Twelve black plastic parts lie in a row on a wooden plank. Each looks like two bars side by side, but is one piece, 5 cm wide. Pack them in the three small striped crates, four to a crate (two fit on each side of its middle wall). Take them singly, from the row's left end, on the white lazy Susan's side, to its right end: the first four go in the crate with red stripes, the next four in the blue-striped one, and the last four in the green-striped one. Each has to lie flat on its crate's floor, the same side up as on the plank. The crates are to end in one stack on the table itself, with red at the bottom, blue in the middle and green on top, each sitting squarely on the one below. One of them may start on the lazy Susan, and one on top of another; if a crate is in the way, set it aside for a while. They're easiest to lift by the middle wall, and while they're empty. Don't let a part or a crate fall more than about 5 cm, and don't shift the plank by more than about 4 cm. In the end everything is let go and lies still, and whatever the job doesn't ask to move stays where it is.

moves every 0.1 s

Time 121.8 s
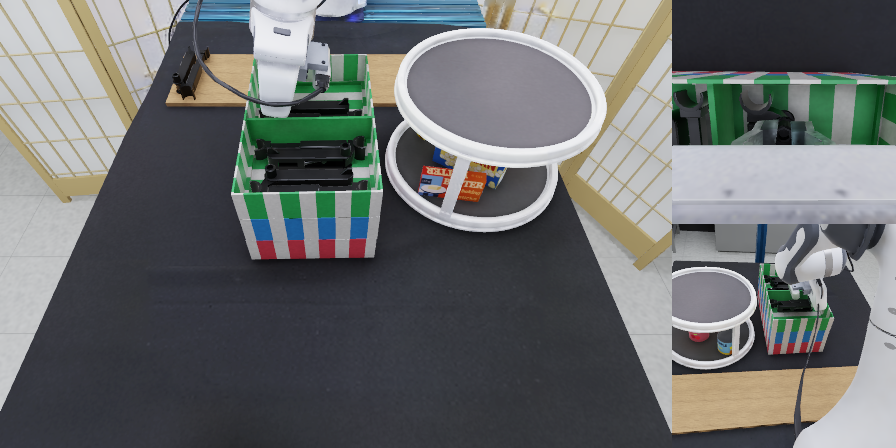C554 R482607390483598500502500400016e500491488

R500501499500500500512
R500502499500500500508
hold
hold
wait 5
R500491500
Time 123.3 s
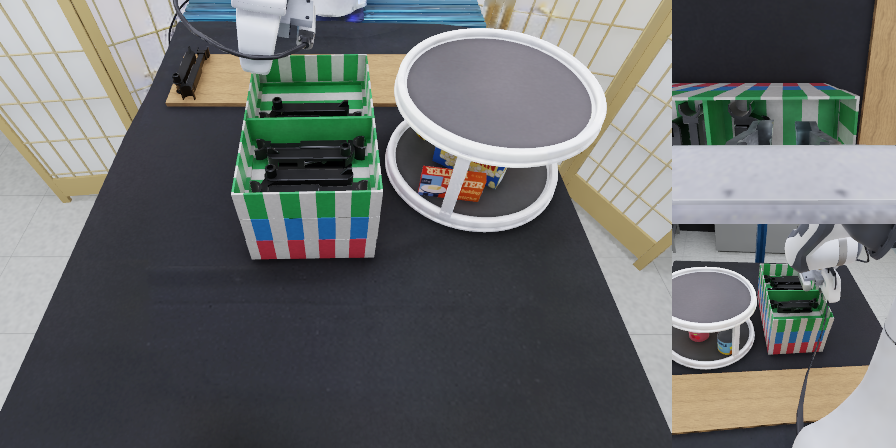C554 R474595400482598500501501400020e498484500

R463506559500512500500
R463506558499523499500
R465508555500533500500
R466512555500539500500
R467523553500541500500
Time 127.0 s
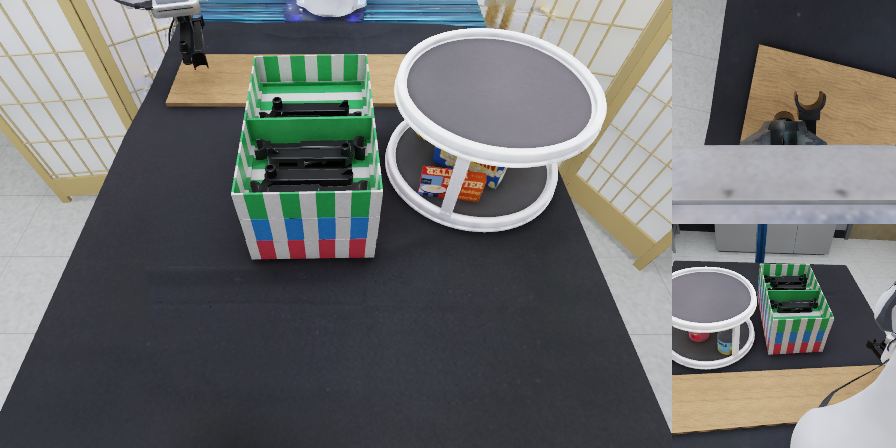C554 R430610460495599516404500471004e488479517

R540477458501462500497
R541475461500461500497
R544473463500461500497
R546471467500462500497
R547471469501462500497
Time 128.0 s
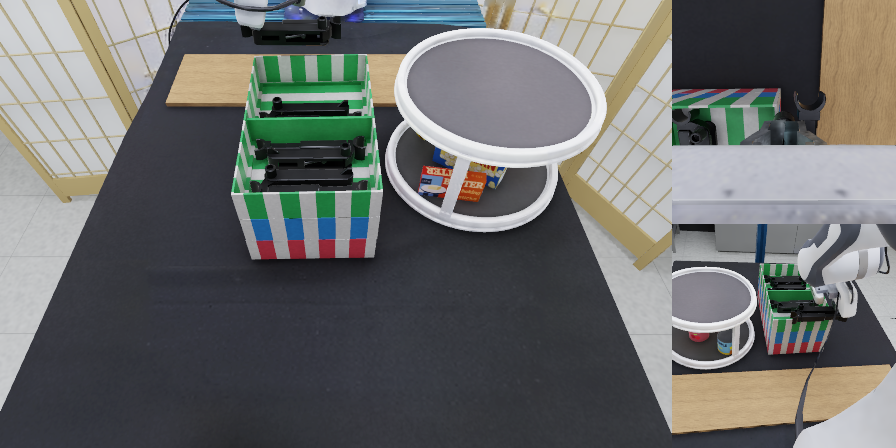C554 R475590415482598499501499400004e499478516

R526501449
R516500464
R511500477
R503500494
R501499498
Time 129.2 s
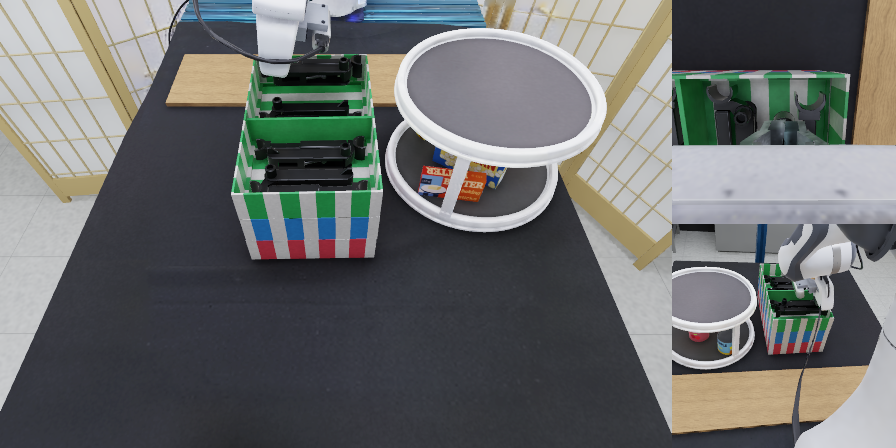C554 R482601401483599501501501400004e501484499

R498533500
R499518499
R499503499499500500514
R499502500499500500512
R499502500500500500508
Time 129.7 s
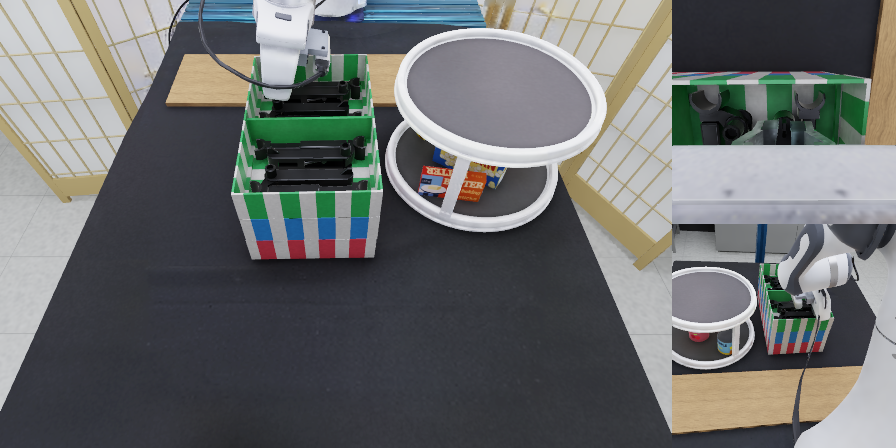C554 R481608401483599500501500400014e501487494

hold
hold
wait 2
R500492500
R500484500
R500463502
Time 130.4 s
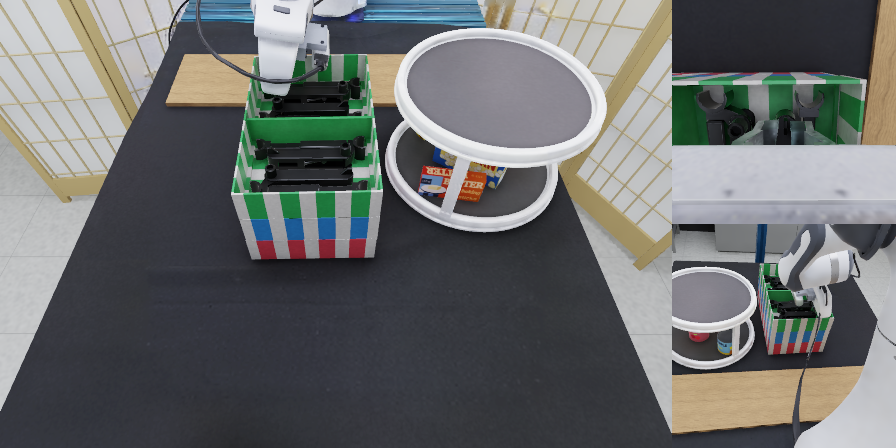C554 R481603401483598500501500400014e500485497

R500449504
R494448517500500500540
R489457529500500500540
R488477528500499500540
R492486519500499500531
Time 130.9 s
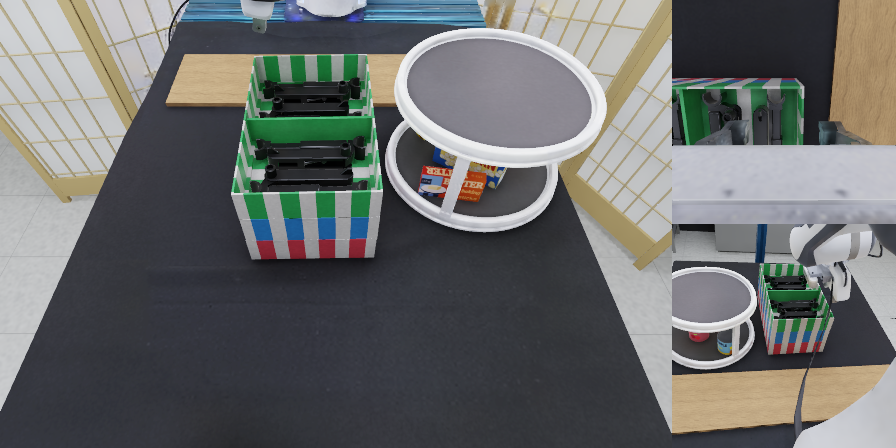C554 R477582410483598500501500400067e500478515

R498497507500500500518
R499500503500500500506
hold
hold
hold
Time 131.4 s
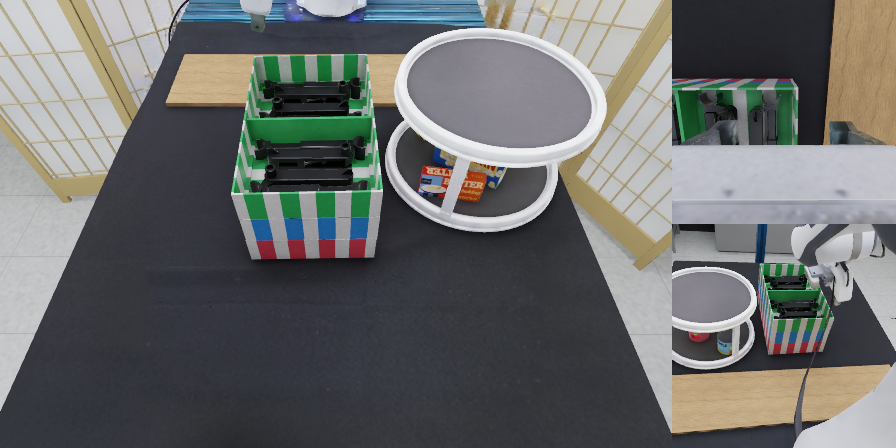C554 R477582411483599500501500400079e500478516

hold
hold
hold
hold
hold
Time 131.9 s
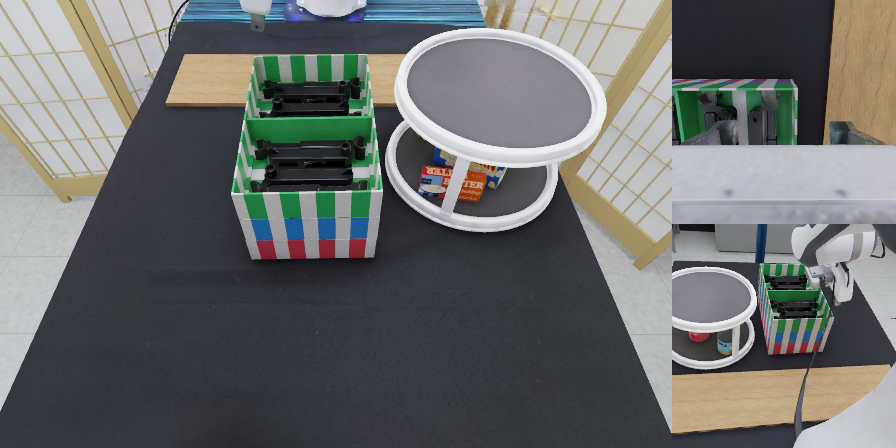C554 R477582411483599500501500400079e500478517

hold
hold
hold
hold
hold
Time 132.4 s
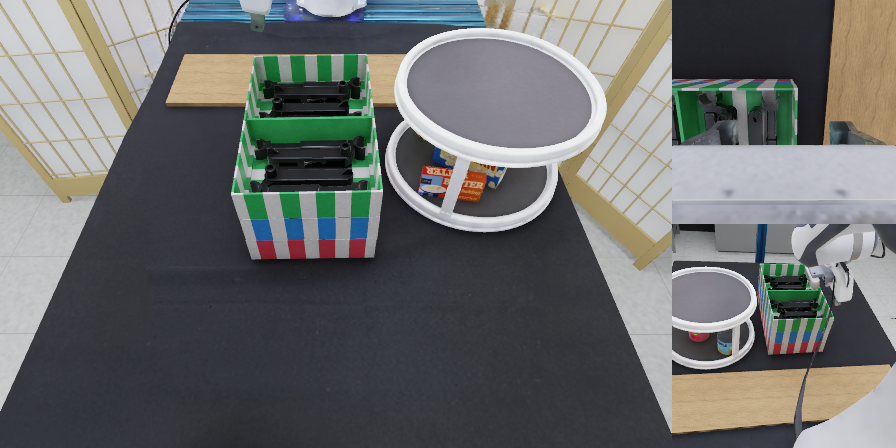C554 R477582411483599500501500400079e500478517

done
